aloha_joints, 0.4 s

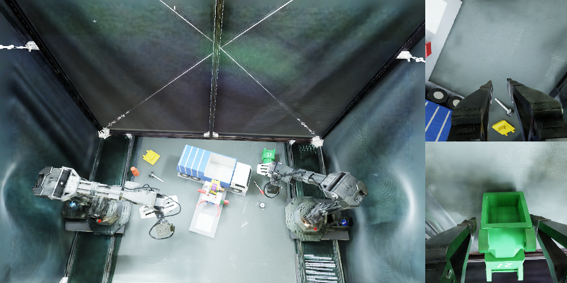R joints -46 -3 52 -30 30 -107, 244 -305 31, 33 -3 -94, 6 100 -1, 63. L joints -4 -14 31 1 70 64, -5 189 161, 1 -5 -100, -36 93 -5, 18. Camera -218 11 1257, 44 -2 -90, 3 -100 3
[-0.077, -0.241, 0.533, 0.016, 1.229, 1.111, 0.28, -0.794, -0.045, 0.915, -0.517, 0.532, -1.865, 0.99]

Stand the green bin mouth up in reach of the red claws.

[-0.077, -0.241, 0.533, 0.016, 1.229, 1.111, 0.27, -0.800, -0.025, 0.920, -0.536, 0.505, -1.850, 0.99]
